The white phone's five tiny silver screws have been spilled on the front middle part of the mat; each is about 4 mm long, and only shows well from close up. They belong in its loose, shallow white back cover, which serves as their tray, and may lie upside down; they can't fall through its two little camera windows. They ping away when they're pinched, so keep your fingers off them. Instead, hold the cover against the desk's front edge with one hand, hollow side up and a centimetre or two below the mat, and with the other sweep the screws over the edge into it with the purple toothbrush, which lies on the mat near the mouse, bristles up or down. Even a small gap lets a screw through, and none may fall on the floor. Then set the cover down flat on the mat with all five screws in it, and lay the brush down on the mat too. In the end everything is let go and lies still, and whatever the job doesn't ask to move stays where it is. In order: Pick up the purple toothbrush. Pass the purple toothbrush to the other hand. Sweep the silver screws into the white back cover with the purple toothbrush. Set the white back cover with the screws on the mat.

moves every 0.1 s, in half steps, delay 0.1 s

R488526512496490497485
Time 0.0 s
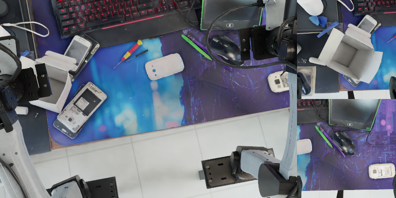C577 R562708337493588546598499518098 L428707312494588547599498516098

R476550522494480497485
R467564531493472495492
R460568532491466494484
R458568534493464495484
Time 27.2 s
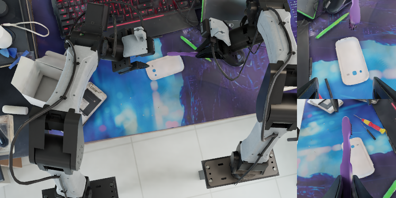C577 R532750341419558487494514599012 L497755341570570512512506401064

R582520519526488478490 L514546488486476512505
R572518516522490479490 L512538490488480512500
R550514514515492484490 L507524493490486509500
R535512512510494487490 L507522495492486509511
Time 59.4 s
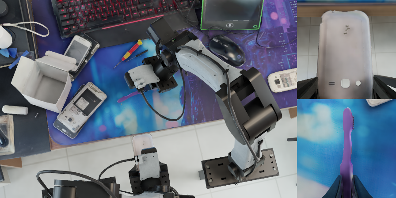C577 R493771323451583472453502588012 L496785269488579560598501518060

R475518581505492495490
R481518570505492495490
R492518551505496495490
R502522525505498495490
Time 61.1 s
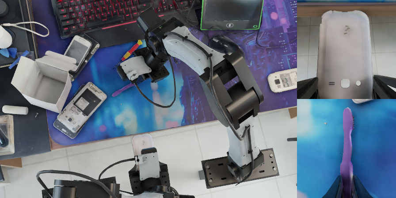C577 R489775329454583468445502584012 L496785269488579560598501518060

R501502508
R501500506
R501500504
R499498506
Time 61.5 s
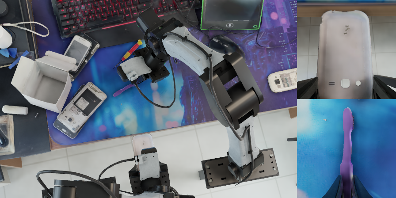C577 R489776329456584469445502584012 L496785269488579560598501518060

R497498504
R497496504
R497496504
R503512492
R509526479
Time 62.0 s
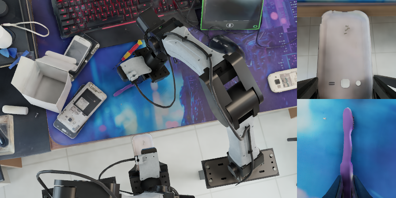C577 R489776329456585470445501584012 L496785269488579560598501518060

R523528459
R534522439492502497490
R540518431493502495490
R539516433493500495490
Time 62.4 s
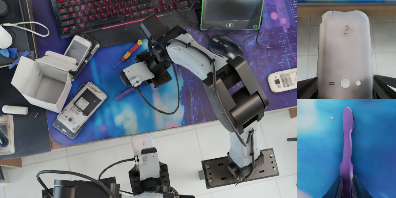C577 R491778325454584472445498584012 L496785269488579560598501518060

R539516433493500495490
R539514437495500495490
R541514436495502495490
R539514435495502495490
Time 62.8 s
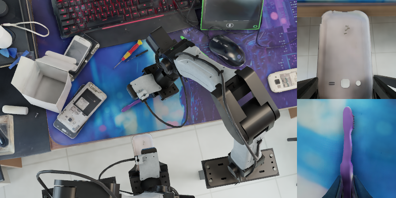C577 R496778316455584471445499583012 L496785269488579560598501518060

R539514435494502497490
R539514437494502497490
R541514438495502495490
R539514437495502495490
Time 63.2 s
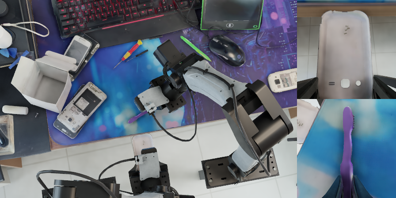C577 R501778308454584472445499584012 L496785269488579560598501518060

R539514437494500497490
R539514437494502497490
R533508447494502497490
R528500454495502495490
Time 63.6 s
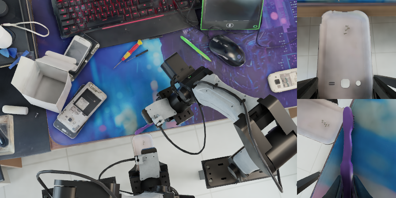C577 R506778300454584472445498584012 L496785269488579560598501518060

R520482467493502495490
R518470475493502495490
R516470499494514497490
R512470528498524502490
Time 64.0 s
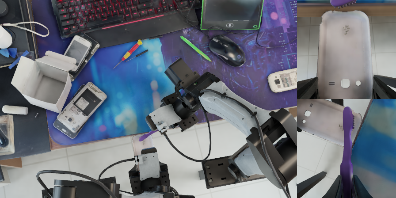C577 R508774296455585471445500584012 L496785269488579560598501518060

R512474540498532502490
R514480539496532501490
R513482531494530501490
R509488520494522501490
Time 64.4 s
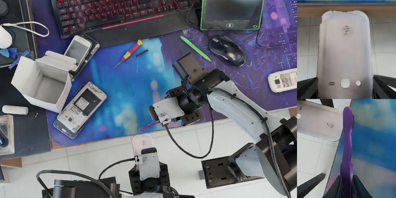C577 R510769301451584478457498590012 L496785269488579560598501518060

R507490517494518501490
R505490517494516501490
R507490519496516501490
R507490517496516501490
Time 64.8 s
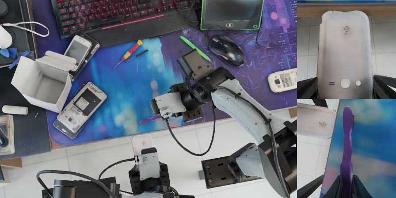C577 R511768303449584481464499593012 L496785269488579560598501518060

R507488517496518501490
R507488517496516501490
R506492513496512501490
R505496509496508501490
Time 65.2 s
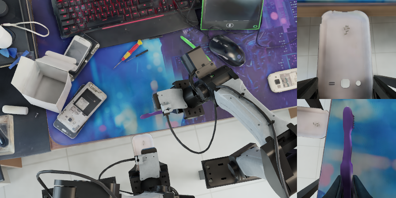C577 R512766306447584484470499596012 L496785269488579560598501518060

R503498505496506501490
R501498504496506501490
R502498502496506501490
hold
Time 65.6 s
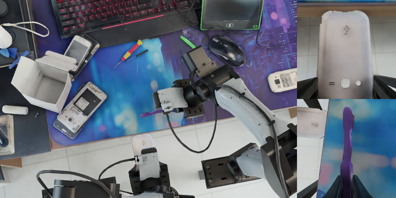C577 R512766306447584485472500596012 L496785269488579560598501518060

hold
hold
hold
hold
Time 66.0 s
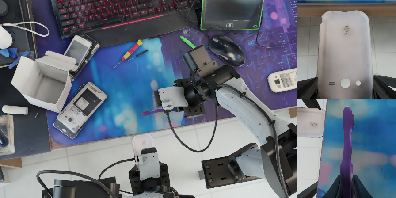C577 R512766307447584485474501597012 L496785269488579560598501518060

hold
hold
hold
hold
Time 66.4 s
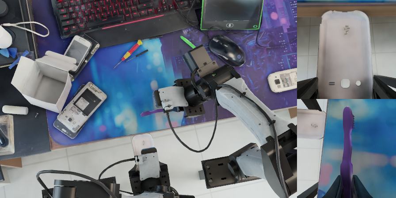C577 R512766306446583485474501597012 L496785269488579560598501518060

R506504515 L502498486
R513508531 L507496471
R516514541 L503480466498504500490
R518520539500496500490 L496474463492506501490
R516520537 L488466474484510501490
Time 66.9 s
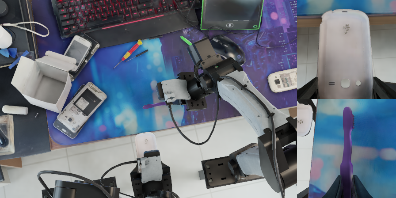C577 R514766312446583486477501597012 L497780269490573567599501514060

R516518537 L490456484480514499490
R517518535502494500490 L486474512477512502490
R515518535 L480496537477508506490
R512516524 L474516532478506513490
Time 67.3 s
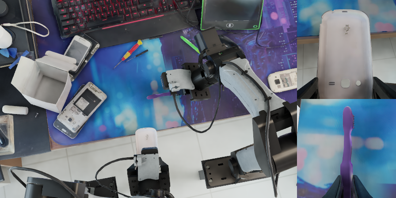C577 R517768319445583487478501598012 L498769273498572569599494509060

R510516524500494502490 L466530533477510519490
R512518526 L469538540475512516490
R511518522 L473538532473512514490
R511518522500496500490 L475538530473516516490
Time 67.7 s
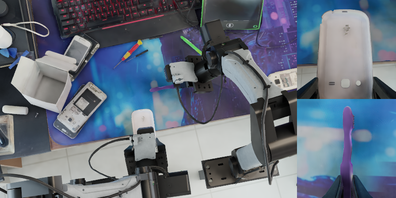C577 R519769324445582488478500598012 L495767285495571570599494512060

R511516520 L481540527471516514490
R511516522 L484542524470516509490
R508516511 L492546497468518507490
R507514509 L500548490467520505490
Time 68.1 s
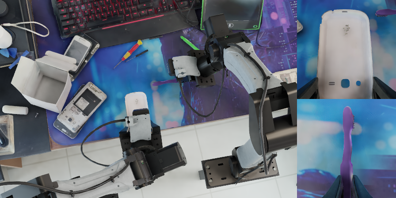C577 R520770329444582488479499598012 L491766296491570571599499514060

R505514507 L504548488467518501490
R505516509 L506546491468516497490
R505516505 L508546487468516497490
R506514503 L511546484468516495490
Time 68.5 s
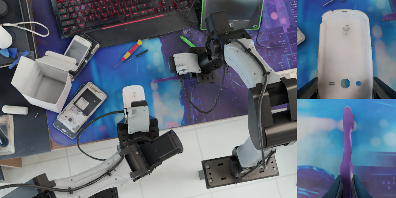C577 R521771331444582488478499598012 L489766301489571570599502513060

R506514503496498499490 L513546482468516495490
R504514503 L515546480471516493490
R504514503 L519546481471516491490
R504514503 L519546481471516491490
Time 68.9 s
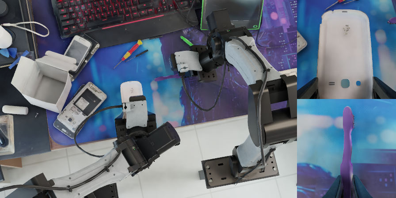C577 R522771332444582488479500598012 L488766304488571569599504513060

R502514500 L518548475471516493490
R501514496 L521548469471516491490
R501514494 L524548467471514491490
R501514496 L522548467471514491490
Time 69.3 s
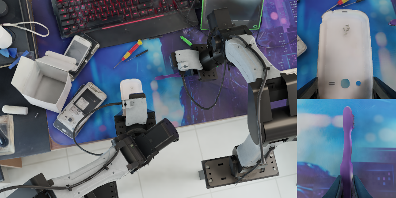C577 R522771333444582488479500598012 L487766305489571569599504512060

R501514494 L522548467471512491490
R501510496 L522546467471512489490
R500506498 L521542469473512490490
R500504498 L519534473477510490490
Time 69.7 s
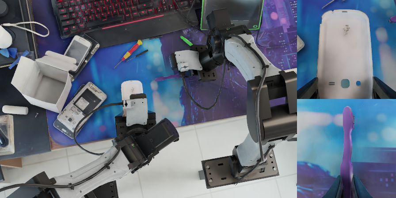C577 R522772333445582487478501598012 L488768304489574567599505510060

L518526477481508491490
L517520483485506492490
L514514486489506492490
L510510491493504495490
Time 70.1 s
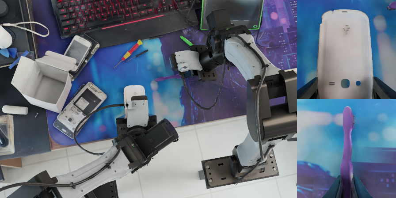C577 R522773333445582487477501597012 L489771302493578562600503507060

L505504495494502497490
hold
hold
L500496502
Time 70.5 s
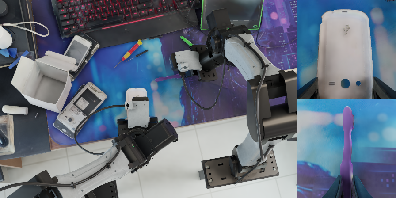C577 R522773333445582487477501597012 L490772301496580560600501506060

L500496502
L500496502
L500496502
L500496502
L502496502
L502496502
L501496504
R500510498 L501506504
R500516498 L502516502498498498490
R501520496 L502524502
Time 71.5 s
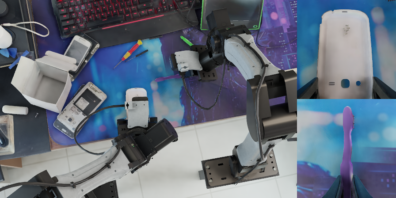C577 R522773333445582486477501597012 L490772301496580559600501506060

R501518494 L498522498
R502518490 L495526493494500499490
R502520490 L493528493494500499490
R502522490 L493534491492500499490
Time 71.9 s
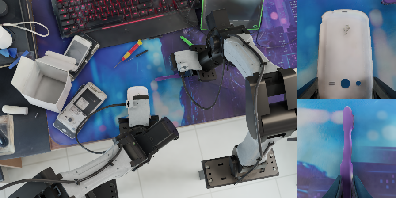C577 R522775333445582487477500597012 L491774302496580560600499507060

R502522488 L494536489492500501490
R502520488 L494534489492500501490
R502516490 L494526489492502501490
R502512490 L494520489494502499490
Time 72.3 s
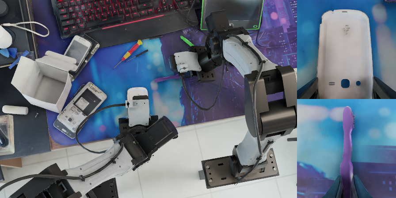C577 R522777333445582487477500597012 L491777302496581558600499507060

R502510490 L495516491
R502508490 L496514489
R502508490 L495512491
R502510490 L495512491
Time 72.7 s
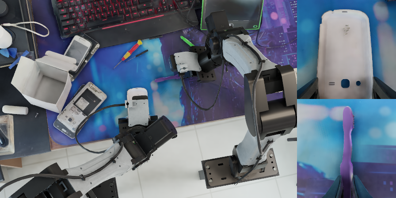C577 R522777333445582487477501597012 L490777302497582558600499507060

R501506492 L497510493
R501504496 L499506496
hold
hold
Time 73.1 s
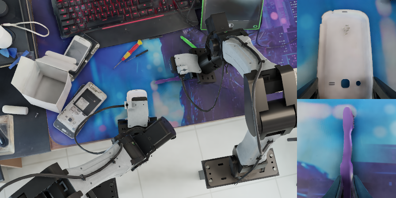C577 R522778332445582486477501597012 L490779301497582557600499507060

hold
R500500498500500498540 L498498498500500500514
R500500500500500498540 L498496498
R500500500502500498531 L498492498500500500511
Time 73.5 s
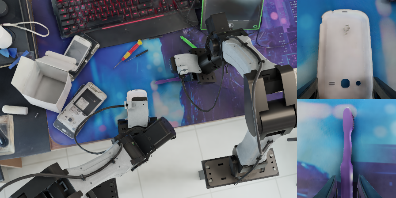C577 R522778332445582486477502597037 L490779301497582557600499507067

R502500502502500498505 L500488500
L502488502500500500526
L504488503500498498526
L505486505502498498512
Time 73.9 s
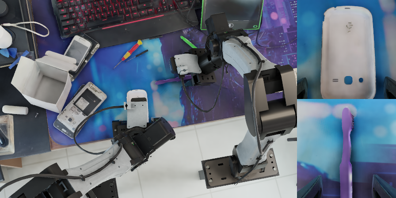C577 R522778332445582486477501597054 L489779300496583556600500507092

L509486508
L509484508
L509484508
R500472500 L515462508505500497500
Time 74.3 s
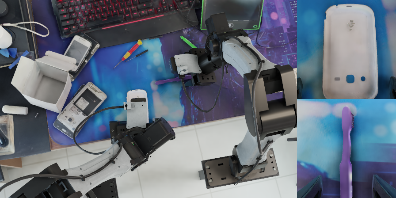C577 R523778332445583486477501597054 L489779300495583555600501506098

R500444500 L519440509
R503418509 L519422505505498495500
R502400527512500504500 L518418503505498495500
R509396530513500504500 L510416489505498495500
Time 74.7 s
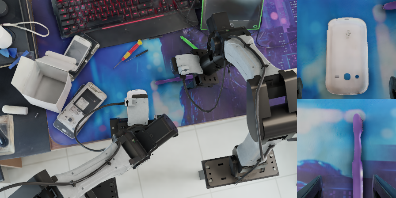C577 R523772329447583482478506597054 L490770300495584555600502507098

R520394530512500504500 L504414478505500495500
R516424529513498504500 L503440484507498495500
R506454527515496505500 L506468499507498495500
R501476516512496504500 L504492503
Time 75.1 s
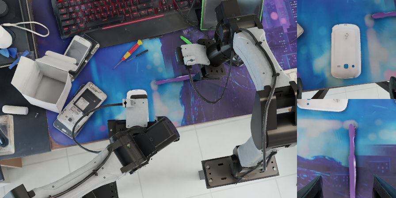C577 R526759331446583484479505598054 L490758297497583555600499507098

R500480514510496504500
R500480514510498504500
R500480514508498503500 L502498502
R500484512508498503500 L502498502
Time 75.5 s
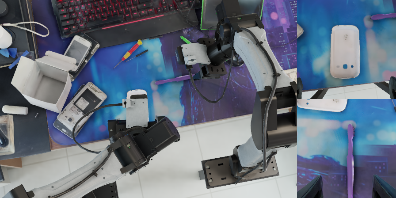C577 R526759332446583485478504597054 L490758297497583555600499507098

R499488508506498503500
R497492504
R498496502
hold
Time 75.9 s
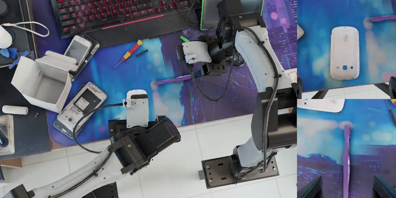C577 R526757333446583487477501597054 L490758298497583556600499507098

hold
hold
hold
hold
hold
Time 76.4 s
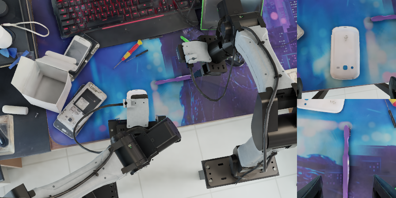C577 R526757333445583487477500597054 L490758298496583556600499507098

hold
hold
hold
hold
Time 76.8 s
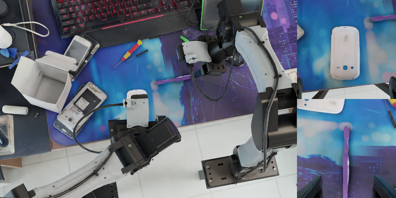C577 R526757333445582487477500597054 L490758298496583556600499507098

hold
hold
hold
hold
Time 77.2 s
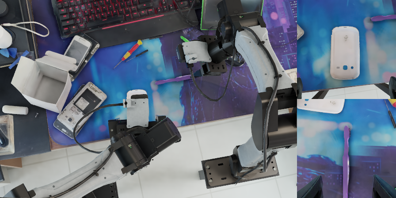C577 R526757333445582487477500597054 L490758298496583556600499507098

done
